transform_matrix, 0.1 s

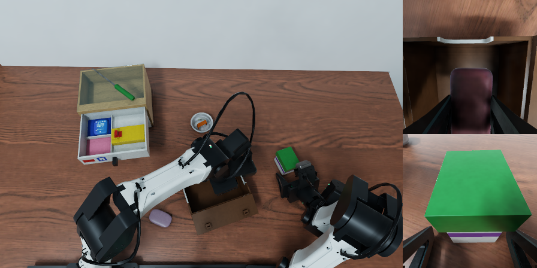R 318 -315 16, 84 33 -44, 36 -93 -1, 78. L 261 -96 100, 5 -24 -97, -94 -33 3, 38. Camera 18 -35 879, 46 1 -89, 2 -100 -1
right matrix: 0.415 0.355 0.838 0.318 0.143 -0.935 0.325 -0.315 0.898 -0.015 -0.439 0.016; gripper: 0.078
left matrix: 0.325 -0.944 0.051 0.261 -0.915 -0.328 -0.236 -0.096 0.240 0.030 -0.970 0.100; gripper: 0.038

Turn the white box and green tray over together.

right matrix: 0.411 0.350 0.842 0.325 0.147 -0.937 0.318 -0.319 0.900 -0.006 -0.436 0.017
left matrix: 0.305 -0.948 0.091 0.266 -0.902 -0.318 -0.290 -0.097 0.304 0.007 -0.953 0.157; gripper: 0.000
